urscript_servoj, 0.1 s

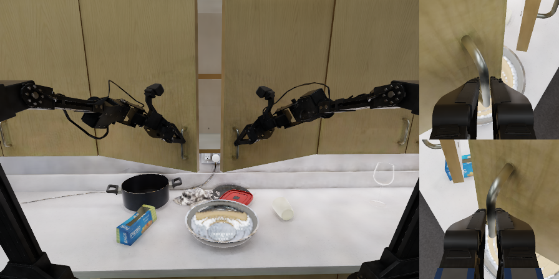R joints 11 -9 20 59 46 -78, 403 -84 435, 47 72 -50, 84 -54 2, 6. L joints -11 -13 22 -59 45 78, 400 97 443, 51 -71 -49, -82 -57 -4, 8. Camera -315 17 628, 97 -1 -25, -1 -100 0
servoj([0.1974, -0.1590, 0.3563, 1.0360, 0.7995, -1.3671]) # right
rq_move(233) # right
servoj([-0.1840, -0.2260, 0.3789, -1.0319, 0.7781, 1.3597]) # left
rq_move(224) # left

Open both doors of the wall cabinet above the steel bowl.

servoj([0.0512, -0.3038, 0.5207, 1.0803, 0.9824, -1.4888]) # right
rq_move(255) # right
servoj([-0.0431, -0.3798, 0.5482, -1.0757, 0.9616, 1.4785]) # left
rq_move(255) # left
